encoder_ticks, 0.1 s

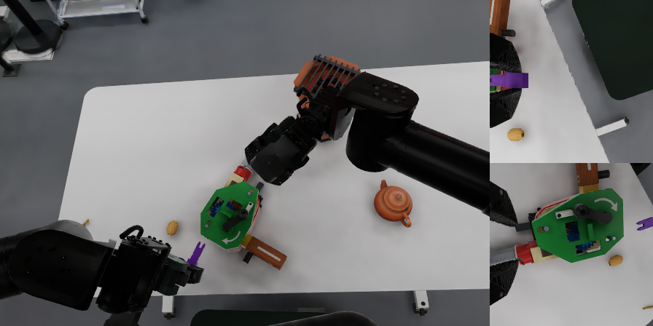R joints -72 -29 83 -85 1 0 61, 479 39 117, -2 47 -88, 65 68 35, 44. L joints -88 73 -108 -139 -49 -36 -60, 271 181 104, 20 -11 -97, 39 92 -3, 20. Camera 155 -3 854, 42 9 -90, 3 -100 -9
1234,1716,2996,1086,2059,2044,2740,44,1051,2875,817,461,1486,1640,1367,20

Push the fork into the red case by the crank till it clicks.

1234,1719,3010,1082,2099,2036,2714,45,1085,2851,797,465,1422,1658,1384,0
